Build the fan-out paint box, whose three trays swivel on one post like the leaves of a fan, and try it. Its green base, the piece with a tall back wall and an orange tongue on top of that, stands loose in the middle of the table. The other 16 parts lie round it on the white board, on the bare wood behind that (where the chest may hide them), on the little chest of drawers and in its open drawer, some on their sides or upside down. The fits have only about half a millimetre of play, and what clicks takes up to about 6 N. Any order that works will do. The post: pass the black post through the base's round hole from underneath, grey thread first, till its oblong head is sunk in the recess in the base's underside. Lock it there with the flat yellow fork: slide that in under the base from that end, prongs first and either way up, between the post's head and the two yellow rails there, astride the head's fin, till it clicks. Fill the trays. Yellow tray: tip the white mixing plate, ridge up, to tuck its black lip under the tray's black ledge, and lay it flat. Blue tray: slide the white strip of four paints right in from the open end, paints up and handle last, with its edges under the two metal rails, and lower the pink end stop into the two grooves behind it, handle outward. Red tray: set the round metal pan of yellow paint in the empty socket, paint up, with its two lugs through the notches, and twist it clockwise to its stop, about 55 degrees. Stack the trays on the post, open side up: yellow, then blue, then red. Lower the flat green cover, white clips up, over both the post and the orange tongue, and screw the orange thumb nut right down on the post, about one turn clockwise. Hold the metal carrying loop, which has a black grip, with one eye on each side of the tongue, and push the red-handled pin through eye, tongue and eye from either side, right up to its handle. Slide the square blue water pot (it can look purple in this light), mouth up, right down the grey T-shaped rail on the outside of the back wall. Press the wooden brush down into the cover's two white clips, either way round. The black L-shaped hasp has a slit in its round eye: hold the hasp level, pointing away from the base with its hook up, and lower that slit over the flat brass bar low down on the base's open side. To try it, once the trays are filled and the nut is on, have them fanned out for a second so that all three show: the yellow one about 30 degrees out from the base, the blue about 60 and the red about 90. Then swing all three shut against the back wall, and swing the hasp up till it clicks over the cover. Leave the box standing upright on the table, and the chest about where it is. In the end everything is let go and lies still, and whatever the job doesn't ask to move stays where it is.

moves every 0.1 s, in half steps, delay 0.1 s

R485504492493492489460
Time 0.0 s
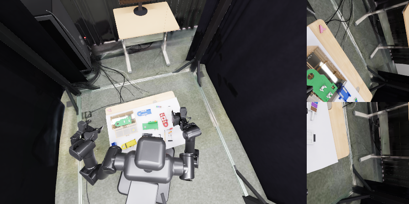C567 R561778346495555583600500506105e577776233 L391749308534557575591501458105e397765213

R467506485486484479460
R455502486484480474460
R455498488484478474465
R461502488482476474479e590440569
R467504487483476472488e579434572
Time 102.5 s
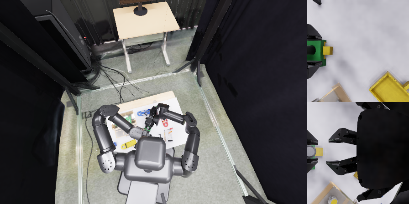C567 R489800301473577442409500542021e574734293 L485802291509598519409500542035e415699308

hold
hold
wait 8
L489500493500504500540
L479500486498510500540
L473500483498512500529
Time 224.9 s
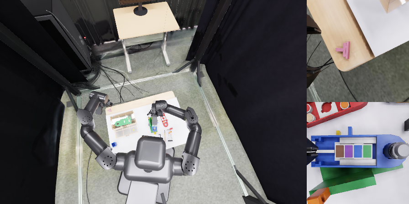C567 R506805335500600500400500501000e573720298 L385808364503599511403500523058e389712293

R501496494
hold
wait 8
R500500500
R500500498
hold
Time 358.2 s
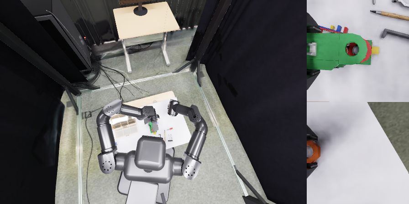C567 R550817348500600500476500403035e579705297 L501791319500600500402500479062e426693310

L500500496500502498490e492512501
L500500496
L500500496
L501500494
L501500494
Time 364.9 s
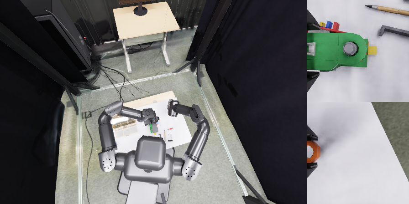C567 R546810344500600500488500401035e581698296 L501800317501600500402501480071e426703311

R483486484500482500490
R485486487500484500490 L500490500
R485486485500482500490 L500478500
R485488485500482500490 L500468500
R485488485500484500490 L502468500
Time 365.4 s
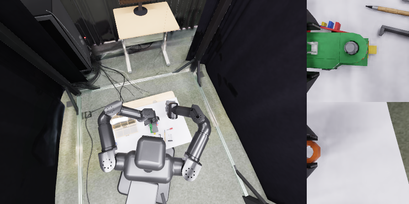C567 R542807340499600499504499400035e581694296 L501796317501600500402501480071e424701311

R489490489502488500490e492478499 L502474500e492498499
R485488489502484500490e492476499 L492482497500494498500e478502496
R485486487500480498490 L482488494500486496500
R482484482500480500490 L475490492501484494500
R484486482500482500490 L479488492503486494500
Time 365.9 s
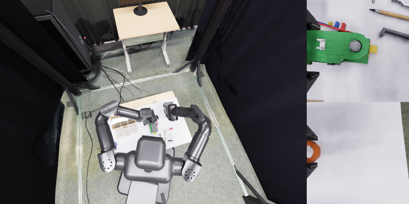C567 R538805336500600500519500402035e580690295 L498792317503600501404503472071e419700309

R485486485500482500490 L477492492502486496500
R483486484500480500490 L477498490501486494500
R482486482500480500490 L473500491501484494500
R484488482500482500490 L473500489500484496500
R483488484500482500490 L473500487501484494500
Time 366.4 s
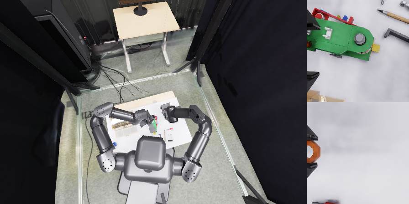C567 R534803331499600499535500406035e579686295 L491791316508600504409508459071e410700306

R483486484500480500490 L473502489501484494500
R482486482502480500490 L471502487499484494500
R484486482502480498490 L475502488499484494500
R484488482500480500490 L473502487501484494500
R483486484500482500490 L473502487501484494500
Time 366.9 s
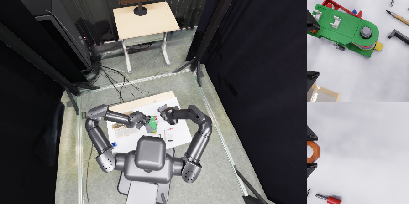C567 R529800326499600499551500414035e577683294 L484791314513599507417514445071e401702302

R485488485500482500490 L473502487499484494500
R481486484500480500490 L473502487499484494500
R491490489500488498490 L485500490498492498500
R491490491502488498490 L485500489498492496500
R487490489502484500490 L479500490499486494500
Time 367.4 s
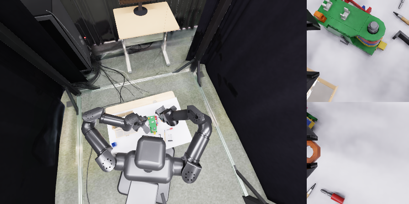C567 R526798323500600500562500422035e576680294 L479791312517598508425518436071e393704297

R484488482500482500490 L473500487499484494500
R484488482500482500490 L475500488501486494500
R489490491500488500490e506500499 L483500490498490496500
R491490491500488500490e508502499 L483502488498490496500
R485490487500486500490 L479500488499486494500
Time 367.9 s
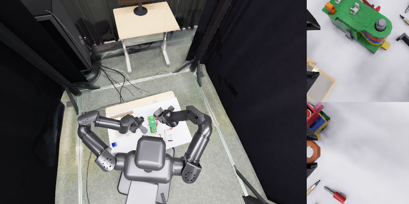C567 R523796320500600500572500431035e575678293 L473791310520597511435521427071e386706291

R480490480500482500490 L475500484499486494500
R479488486502482500490 L475500486499486494500
R485488490500486500490 L483500488498490496500
R487488489500486500490e506500499 L481500488498490496500
R485488489502484500490e506500499 L479500488499488494500
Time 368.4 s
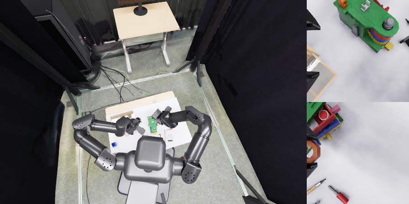C567 R519794316501600499581499442035e574677293 L467791308523596513445524420071e379708283

R481490484500484502490 L475502486497486494500
R482490482500484502490 L475502484497486494500
R485490489500486500490 L479500486499488494500
R485488489500486500490 L479502484499488494500
R485488489502484500490 L477502484497488494500
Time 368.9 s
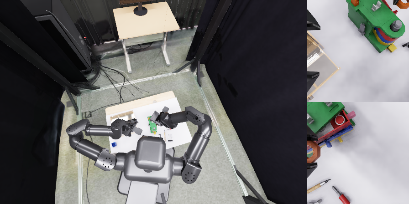C567 R516793311500600499588500453035e574676293 L461791305528595515456526414071e373710273

R483488486502484500490e502500498 L476504482497488494500
R483488486500484500490e502500500 L476502482499488494500
R483490486500486502490 L478502482497488494500
R485492487500484500490 L480504482497488494500
R485490489500484500490 L480506482497488494500
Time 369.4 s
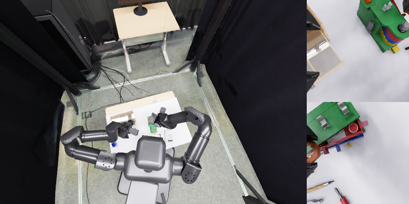C567 R512791308500600499594500466035e573675293 L454791301531594517468527409071e367711260

R485490489502486500490 L480506482497490494500
R487492491502488500490 L481506484499490494500
R487492491500488500490 L483506484496492496500
R489492493500488500490 L485504485496492496500
R492494497502492500490 L489502491498494498500
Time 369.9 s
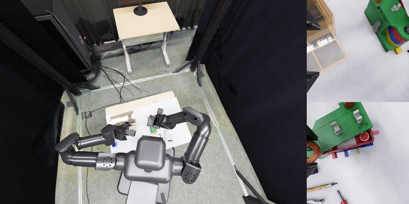C567 R509790305500600498597500477035e571674293 L449792298534592518478526406071e364712249

R492496497502494500490 L491504491498496498500
R492498495502494500490 L491504491498496496500
R490498495502492500490 L489504489498494496500
R492498495500492500490 L489504491
R492498497500494500490 L493504491498496498500
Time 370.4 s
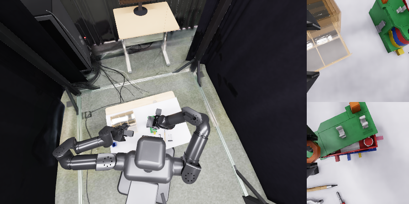C567 R508790303500600499598499482035e569674293 L447793296535592519482526405071e363713241

R494498499502496500490 L495504489
R494498499502496500490 L495504491498496498500
R494498497500496500490 L495502491
R492498497500496502490 L495502493498498498500
R494498499502496502490 L497502494
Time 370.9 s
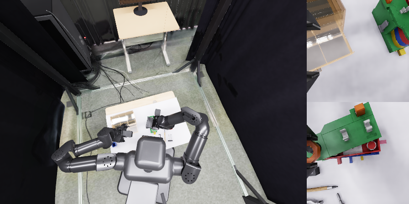C567 R507790302500600499599500485035e568674294 L445793295536591519486526404071e363713237

R494498499502496500490 L494504495498498498500
R496498498 L494504495
R496498498500496500490 L494502495498498500500
R496498500 L496502496
R496498500 L496502496498498498500
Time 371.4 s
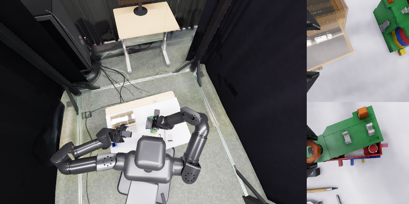C567 R506790302500600499599500488035e568674294 L444794294536591519487525404071e363712233

R496498500500498500490 L496502496
R496500498 L496502496498498498500
R496500500500496500490 L497502494
R496500500 L497504494500498500500
R496498500 L496504496498496500500
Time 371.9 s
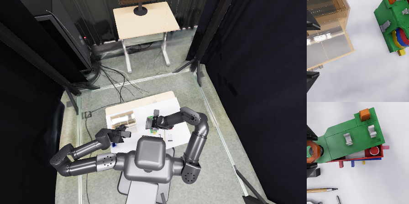C567 R506790301500600499600500490035e567674294 L443794293537591520489525404071e363712231

R496498498502496500490 L496502496
L496500498
hold
hold
hold
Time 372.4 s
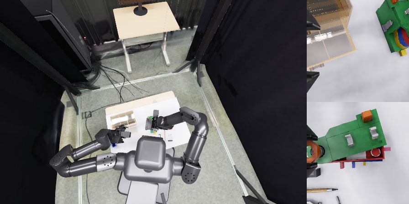C567 R505790301500600500600500492035e567674294 L443794292537591519491524403071e364712228

hold
L491504493500496496500
L481506486499492494500
L476508482496488496500
L478508482496488496500
L478508482497490494500
L477508484497490494500
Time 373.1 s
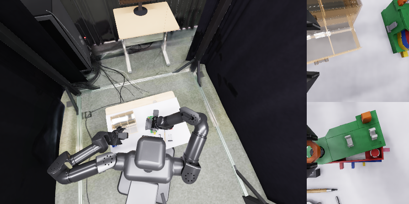C567 R505790301500600500600500492035e567673294 L438795289541589521500523403071e366711217

L477508484497490494500
L480508482497490494500
L478508482496490496500
L478508480497490494500
L478508480497488494500
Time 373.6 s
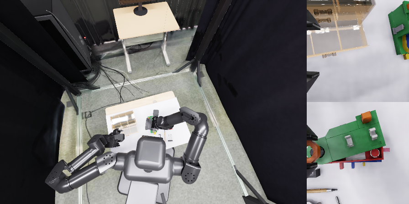C567 R505790301500600500600500492035e567673294 L432797284543587523510521403071e369708207

L476510482495488493500
L478508482495490493500
L476508482496490496500
L478508480497490494500
L478508480497490494500
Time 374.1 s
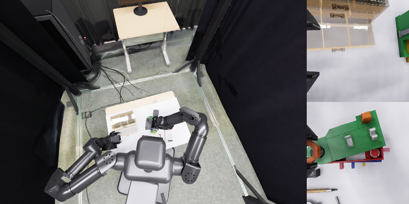C567 R505790301500600500600500492035e567673294 L426798280546585524520517403071e373706198

L476508480495490493500
L478508480495490493500
L485506487496492496500
L485506487496494496500
L483506484496492496500
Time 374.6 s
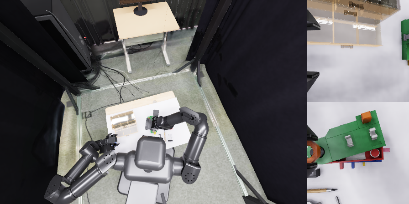C567 R505790301500600500600500492035e567673294 L422800276549584525527513405071e377704193

L478508480496490496500
L480508480497490494500
L478508480497490494500
L480506482497492494500
L483506484496494496500
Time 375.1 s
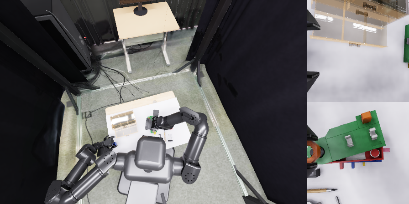C567 R505790301500600500600500492035e567673294 L417801272551582527535509407071e380703189

L485506487496494496500
L487506487496494496500
L487506489496494496500
L489504489496496496500
L489504489498496498500
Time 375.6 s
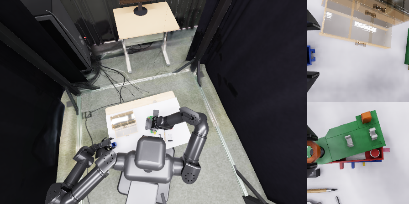C567 R505790301500600500600500492035e567673294 L413802269552581527540505408071e381702187

L491504491498496498500
L493504491498496498500
L493502493498496498500
L495502493
L495502493498498498500
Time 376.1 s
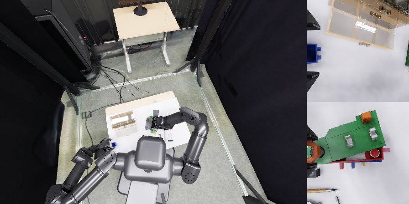C567 R505790301500600500600500492035e567673294 L411803267552581528542504409071e382702186

L497502494
L496502496498496498500
L496502496
L496502496
L496502496
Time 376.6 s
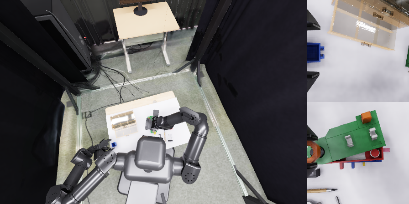C567 R505790301500600500600500492035e567673294 L410803266553580528544502410071e383702186

L496502496498498498500
L497502494
L496502496
L496502496500498498500
L496502496
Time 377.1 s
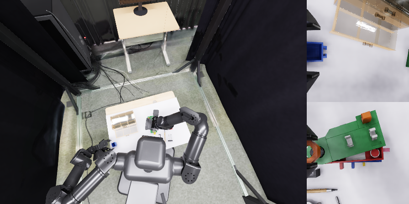C567 R505790301500600500600500492035e567673294 L409803265553580528545501411071e383701186

L498502496498498498500e498494504
L498502496
L496502498
hold
hold
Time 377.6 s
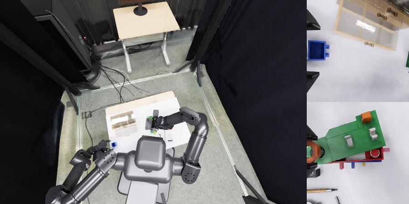C567 R505790301500600500600500492035e567674294 L408804264554580528546500411071e383701186

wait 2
R500508502
R500514504498500500490
R502512502
R502514498
R502516498
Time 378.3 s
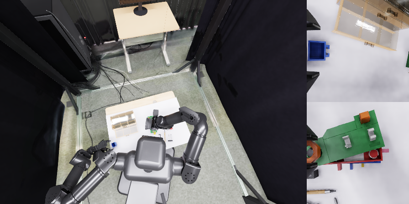C567 R505791302500600499600500492035e566675294 L408804264554579528546500411071e383701186

R504516498
R504514498
R502514498
R504516498
R504516498
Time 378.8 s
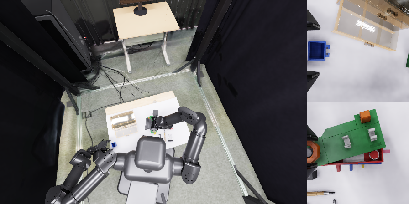C567 R505793302500600500600500492035e565676295 L408804264554579528546500411071e383701186

R504512498
R504510498
R504510498
R504510496
R504508496
R504508498
R504508498
R504508496
R504508496
R504508496
R504508498
R504508498
R504502496
R504496496
R504496498504502500490
R504496500508500499490
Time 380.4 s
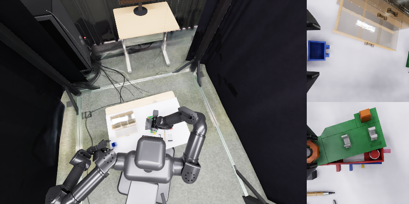C567 R505793302500600501600500491035e565676295 L408804264554579528546500411071e383701186

R502498498508498499490
R500498498508498499490
R502498498510500499490
R502498498510500499490
R500500498508498499490
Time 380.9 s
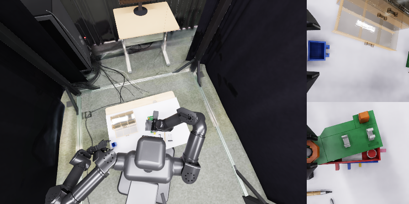C567 R505793302501600509600500492035e563674295 L408804264554579528546500411071e383701186

R500500500508498499490
Re484488496
Re490490497
R504500500
R504500498
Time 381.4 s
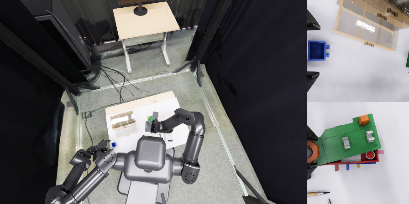C567 R505792302500599513600500493035e561672294 L408804264554579528546500411071e383701186

R504502498
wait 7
R502502500
R502504500
R502508500
R500510500
R498510500
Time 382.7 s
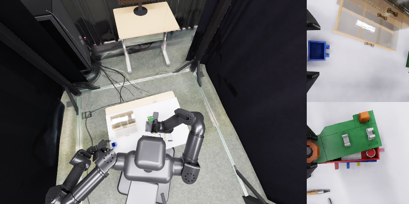C567 R506794302501599513600500493035e561673295 L408804264554579528546500411071e383701186

R500510500
R500506500
R502504500
R502504500
R502504500
R502504500
R502504500
R502504500
R502504500
R502504500
R502504500
R502504500
R502504500
R502504500
R502504500500516500490
R502504500500530500490
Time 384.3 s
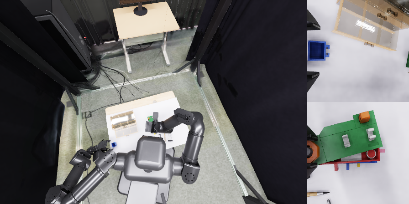C567 R505794302501599513599500489035e560674295 L408804264554579528546500411071e383701186

R500504498500536500490
R500504498500536500490
R500504498498536502490
R500504498498536502490
R500504498500536500490e515552515
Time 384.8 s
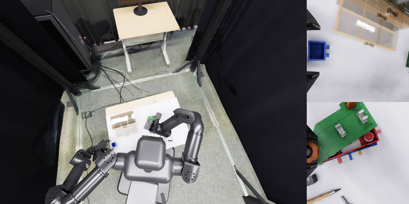C567 R506794302505599512590500457035e561681298 L408804264554579528546500411071e383701186

R498504498500534500490e515558515
R495504493498536502490
R495504493498536502490
R495504493498534502490
R495504493498534502490
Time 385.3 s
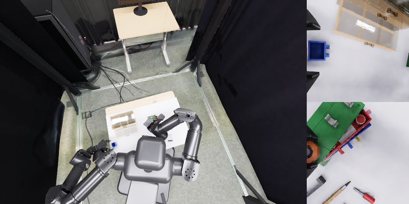C567 R506795302510599511572500431035e563692300 L408804264554579528546500411071e383701186

R494504495498520502490
R494504495498506502490
R498504496
R498504496
R498504496
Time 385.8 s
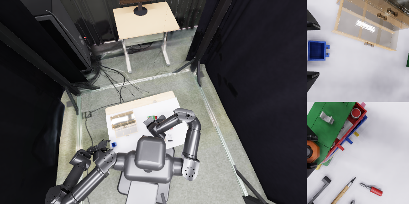C567 R506795302510599509565500424035e562696301 L408804264554579528546500411071e383701186

R498504496
R498502496
R498502496
R498504496
R498504496
R498504496
R498504496
R498502496
R498502496500500502518
R498500496500500502518
R498500496498500500515
R498498500500500500505
R498498502496484502500
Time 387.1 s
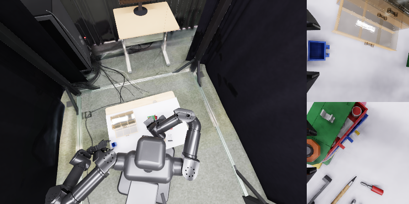C567 R506795302510599509565500424051e563695301 L408804264554579528546500411071e383701186

R498498502490470503500
R505496507492466501500
R507496511492466501500
R507496509492466503500
R509496511494468503500
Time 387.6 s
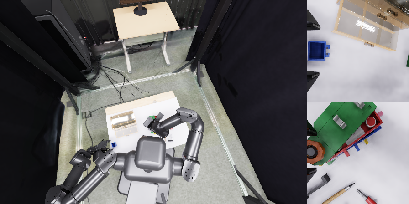C567 R505795301505600501585496448051e567688299 L408804264554579528546500411071e383701186

R507496507492466503500
R505496507492466503500
R505498509493468505500
R503498508493466505500
R505498507493466505500
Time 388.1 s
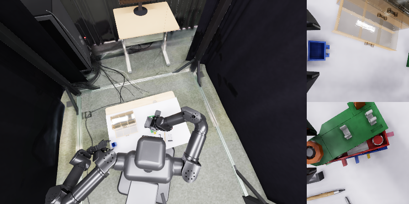C567 R505794301501600494598498478051e571684297 L408804264554579528546500411071e383701186

R503496508493468507500e494480495
R503498508496482504500e488480497
R505498511
R502498504
hold
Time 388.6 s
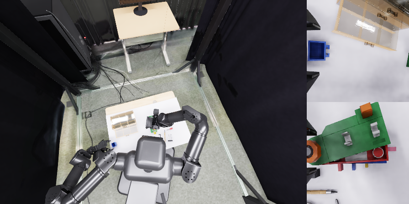C567 R506794301499600490600500492051e569680296 L408804264554579528546500411071e383701186

Re478478498
Re456458494
R503498506e445448491
R505498509e443450486
R505498509
